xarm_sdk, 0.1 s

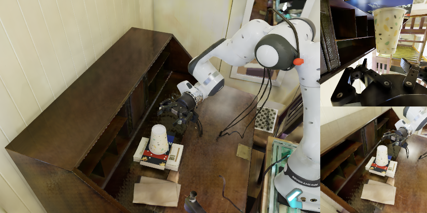R 562 7 165, 37 93 -1, -93 37 -1, 88. Camera 315 693 901, 27 -69 -67, -93 -37 0
arm.set_servo_cartesian([561.8, 7.4, 165.3, -129.9, 88.9, -61.4])
arm.set_gripper_position(850)

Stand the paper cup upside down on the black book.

arm.set_servo_cartesian([540.1, -11.3, 193.6, -191.4, 89.0, -122.0])
